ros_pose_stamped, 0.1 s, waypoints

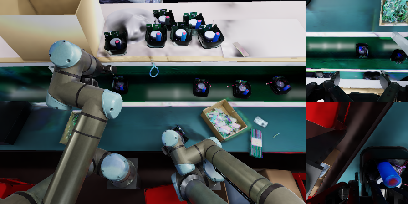R 162 -112 32, 19 -29 -94, 84 55 0, 15. L 373 282 447, 52 -3 -86, 3 100 -2, 88. Camera -126 37 1038, 50 2 -86, 2 -100 -2
right_pose: {position: {x: 0.1621, y: -0.1118, z: 0.0317}, orientation: {x: 0.468, y: 0.866, z: -0.084, w: 0.154}}
right_gripper: {position: 0.0155}
left_pose: {position: {x: 0.3733, y: 0.2822, z: 0.4472}, orientation: {x: 0.013, y: 0.963, z: -0.013, w: 0.268}}
left_gripper: {position: 0.0876}

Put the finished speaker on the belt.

right_pose: {position: {x: 0.1621, y: -0.1118, z: 0.0317}, orientation: {x: 0.469, y: 0.866, z: -0.084, w: 0.154}}
right_gripper: {position: 0.0000}
left_pose: {position: {x: 0.3733, y: 0.2822, z: 0.4473}, orientation: {x: 0.013, y: 0.963, z: -0.013, w: 0.268}}
